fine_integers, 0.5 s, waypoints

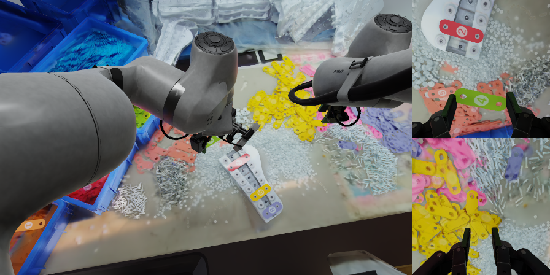R 513 -426 97, 1 -3 -100, -100 9 -1, 35. L 469 -65 122, -5 1 -100, -70 72 5, 73. Camera 154 -2 790, 44 -7 -90, -16 -99 0
51256,-42639,9703,21162,-23068,395,3522,46881,-6477,12237,11663,-28676,-500,7340

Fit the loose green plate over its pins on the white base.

61539,-51022,7452,18081,-25688,16,3543,39201,-14897,8080,11371,-29037,-84,3290
